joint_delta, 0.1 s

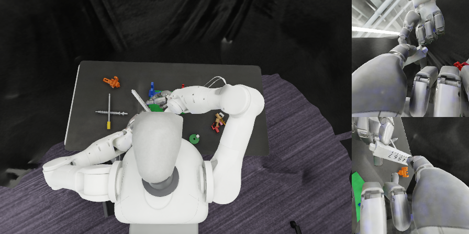R joints 127 -17 -52 108 38 -15 -2, 392 75 205, -19 90 -40, -54 24 81, 34, tips -40 -78 198, -37 -119 196, -17 -77 100, 3 -78 93, 23 -84 83. L joints 20 -59 24 108 -4 7 29, 351 82 180, 29 -74 60, 62 -33 -71, 18, tips -42 81 195, -41 107 195, -20 75 101, 1 77 96, 18 80 85. Camera -9 -42 1240, 30 -2 -95, -2 -100 1

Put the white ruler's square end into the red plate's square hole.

R503503500499494505499502t500500500i500500500 L469511533505501493492482t500500500r500500500l500500500
